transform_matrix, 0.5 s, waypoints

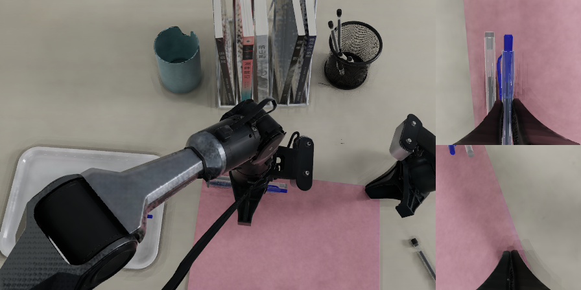R 291 -242 15, -4 69 -73, 80 -41 -43, 0. L 293 -36 27, 2 -2 -100, -99 13 -2, 7. Camera 3 -4 853, 40 2 -92, 1 -100 -2
right matrix: 0.595 0.803 -0.038 0.291 0.599 -0.411 0.687 -0.242 0.536 -0.431 -0.726 0.015; gripper: 0.000
left matrix: -0.126 -0.992 0.020 0.293 -0.992 0.126 -0.016 -0.036 0.013 -0.022 -1.000 0.027; gripper: 0.007

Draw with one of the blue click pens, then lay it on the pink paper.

right matrix: 0.598 0.800 -0.052 0.288 0.609 -0.411 0.678 -0.243 0.521 -0.438 -0.733 0.010
left matrix: -0.133 -0.991 -0.001 0.289 -0.991 0.133 -0.011 -0.034 0.011 -0.001 -1.000 0.015; gripper: 0.022
